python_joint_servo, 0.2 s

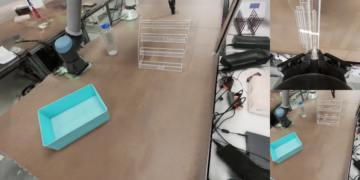R joints -161 -63 65 -105 -92 190, 655 360 340, 23 4 -97, -16 99 0, 17. Camera 840 -540 661, -34 56 -76, 91 41 -11
arm.servo_j([-2.805, -1.106, 1.127, -1.826, -1.610, 3.309])
arm.gripper.move(0.017)

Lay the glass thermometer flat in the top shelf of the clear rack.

arm.servo_j([-2.805, -1.105, 1.150, -1.848, -1.610, 3.309])
arm.gripper.move(0.000)
